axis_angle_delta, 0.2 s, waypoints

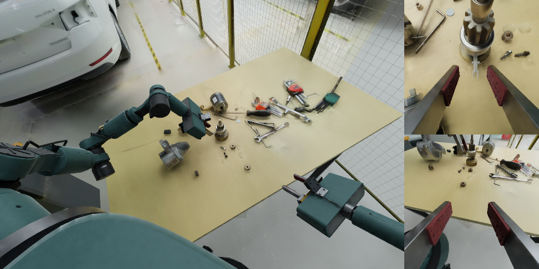R 505 -54 90, 35 77 -54, 91 -41 0, 44. L 617 293 61, 29 -38 -88, -79 -61 0, 35. Base. Head 29 56. Camera 249 29 650, 46 38 -80, 45 -88 -16

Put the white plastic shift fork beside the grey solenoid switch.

right position: 0.0 0.0 0.0; gripper: 4.5
left position: -0.4 -0.2 -1.4; rotation: -0.24 0.55 -0.80 0.9; gripper: 3.4
base: 0.0 0.0 0.0
